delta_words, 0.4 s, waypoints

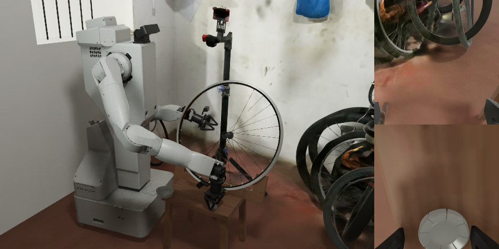R 135 975 1450, -8 100 4, 60 1 80, 57. L 174 733 1970, 89 33 -31, -34 2 -94, 89. Camera 1353, 0 34 94, 100 0 0

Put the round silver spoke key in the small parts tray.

R right 2 down 1 away 2 tipaway 0 close 14 L up 2 near 2
